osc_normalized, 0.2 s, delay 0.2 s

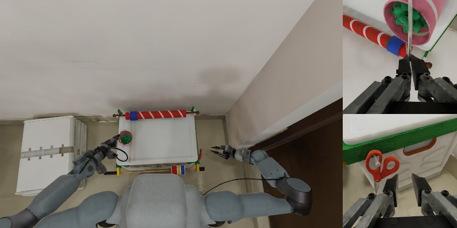R 328 -319 281, 28 82 -49, 95 -33 -1, 23. L 375 276 444, 71 -31 -63, -4 88 -48, 4. Camera 65 -25 1568, 37 -1 -93, 0 -100 2

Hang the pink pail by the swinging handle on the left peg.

[0.000, 0.000, 0.000, 0.000, 0.000, 0.000, 0.52, -0.044, 0.178, 0.012, 0.065, -0.006, -0.072, 1.00]
